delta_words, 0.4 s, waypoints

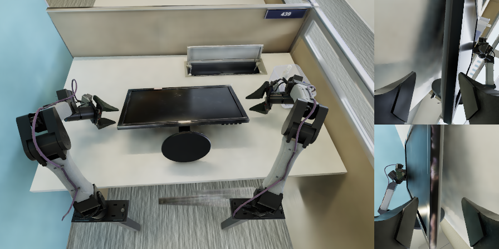R 324 772 605, -78 49 39, 42 87 -26, 69. L -323 787 529, 69 53 49, 37 -84 39, 69. Camera 870, 2 85 52, 100 -2 0

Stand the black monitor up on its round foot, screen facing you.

R left 31 down 12 near 12 tipnear 3 tipleft 2 L right 22 up 1 away 12 tipaway 1 cw 1 tipright 2 open 1
